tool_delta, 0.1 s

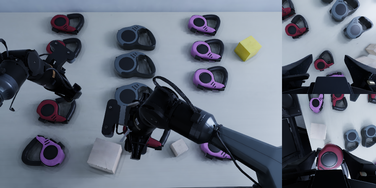R -8 665 184, -23 97 6, 16 -2 99, 84. L -216 704 336, 17 96 21, 80 -1 -61, 99. Camera 851, 2 92 40, 100 -2 0

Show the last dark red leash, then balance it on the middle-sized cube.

R491509522492493546459 L500500500500500500501
